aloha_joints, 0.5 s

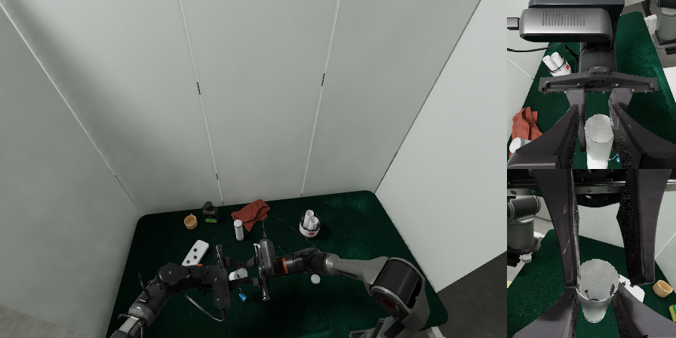R joints 41 99 -44 -67 -53 19, 197 79 224, 0 97 -25, 95 8 31, 31. L joints -21 64 -38 -70 49 115, 189 68 272, 25 -83 -49, -94 -10 -32, 33. Camera -80 37 975, 70 -4 -71, -8 -100 -3
[-0.369, 1.110, -0.655, -1.214, 0.853, 2.010, 0.33, 0.717, 1.727, -0.771, -1.175, -0.925, 0.335, 0.31]

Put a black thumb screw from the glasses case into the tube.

[-0.140, 1.056, -0.778, -0.966, 1.091, 1.725, 0.24, 0.717, 1.727, -0.771, -1.175, -0.925, 0.335, 0.00]
